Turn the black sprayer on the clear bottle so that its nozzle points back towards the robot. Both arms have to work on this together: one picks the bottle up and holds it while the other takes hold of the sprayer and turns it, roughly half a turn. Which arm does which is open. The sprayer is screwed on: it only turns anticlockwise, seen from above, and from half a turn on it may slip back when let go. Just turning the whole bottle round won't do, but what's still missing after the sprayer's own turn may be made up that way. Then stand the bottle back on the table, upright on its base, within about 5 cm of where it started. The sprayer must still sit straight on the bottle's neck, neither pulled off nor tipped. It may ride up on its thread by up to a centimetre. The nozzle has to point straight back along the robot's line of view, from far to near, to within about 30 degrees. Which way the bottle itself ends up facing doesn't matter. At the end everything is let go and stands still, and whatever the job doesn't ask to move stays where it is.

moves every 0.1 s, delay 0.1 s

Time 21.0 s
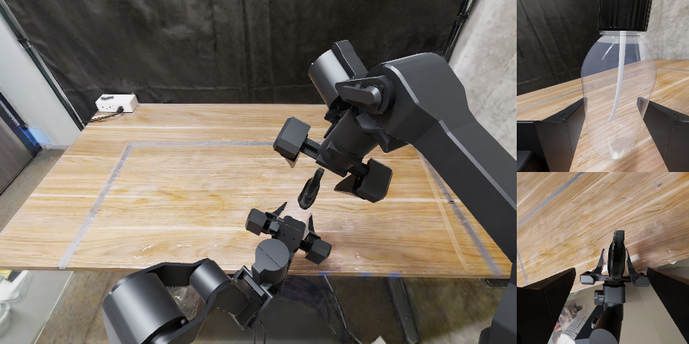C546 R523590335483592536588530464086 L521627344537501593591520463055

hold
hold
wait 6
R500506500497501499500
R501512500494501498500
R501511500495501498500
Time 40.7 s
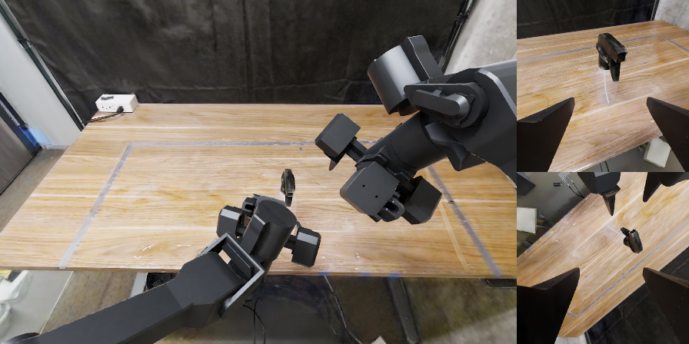C546 R537584327482590540424461552076 L508615330528550582595501467086

hold
hold
hold
hold
hold
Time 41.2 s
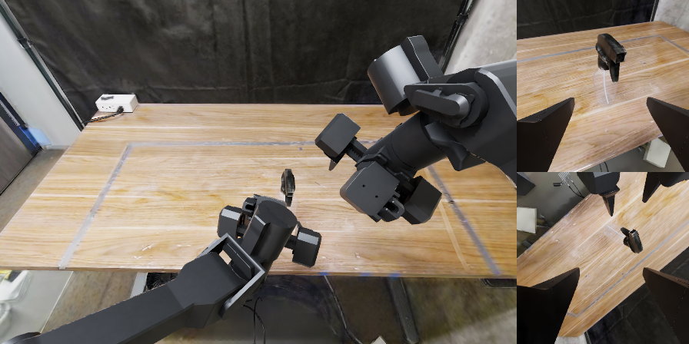C546 R537584327482590540424461552076 L508615330528550582595501467086

hold
hold
hold
hold
hold
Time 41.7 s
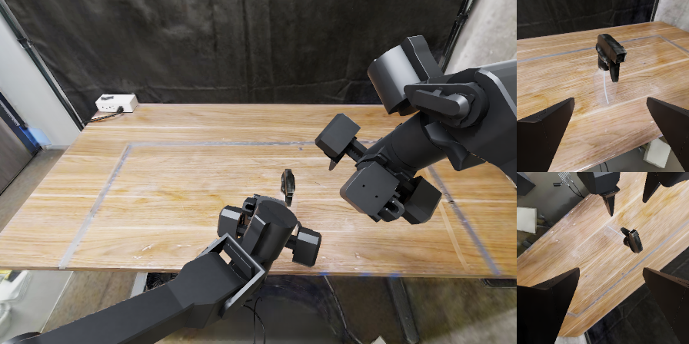C546 R537584327482590540424461552076 L508615330528550582595501468086

hold
hold
hold
hold
hold
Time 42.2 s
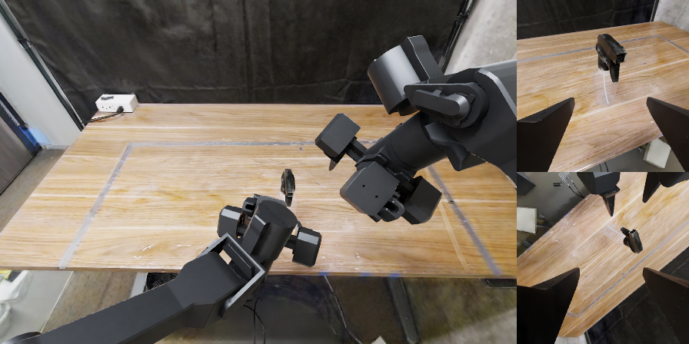C546 R537584327482590540424461552076 L508615330528550582595501468086

done
